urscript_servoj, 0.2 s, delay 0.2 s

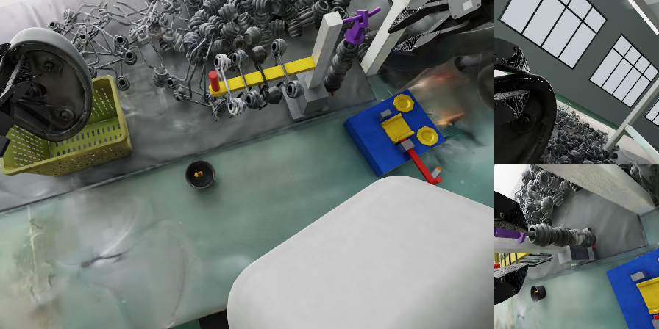R joints -80 -78 79 -87 141 -16 -68, 492 -373 304, 21 59 -78, -96 29 -3, 42. L joints 54 118 13 -82 40 -42 25, 619 347 387, 87 -49 -6, -33 -47 -82, 21. Camera 152 58 894, 27 -9 -96, -30 -95 0
servoj([-1.3917, -1.3631, 1.3765, -1.5258, 2.4530, -0.2795, -1.1788]) # right
rq_move(139) # right
servoj([0.9457, 2.0552, 0.2219, -1.4315, 0.7037, -0.7380, 0.4419]) # left
rq_move(196) # left

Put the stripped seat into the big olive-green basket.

servoj([1.2280, 2.1427, 0.3212, -1.2200, 0.6561, -0.8598, 0.5532]) # left
rq_move(255) # left
